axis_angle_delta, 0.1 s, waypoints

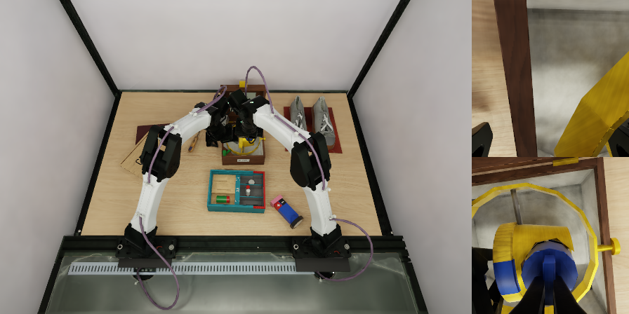R 416 -61 123, 31 -4 -95, -12 -99 1, 7. L 426 29 43, 8 -31 -95, 0 -95 31, 89. Camera -179 -1 961, 50 -1 -86, 0 -100 1

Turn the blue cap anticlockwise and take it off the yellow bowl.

right position: -0.2 0.3 0.3; rotation: 0.06 0.03 1.00 12.6; gripper: 0.0
left position: 0.2 0.0 0.2; rotation: -0.29 -0.59 -0.76 0.7; gripper: 8.9
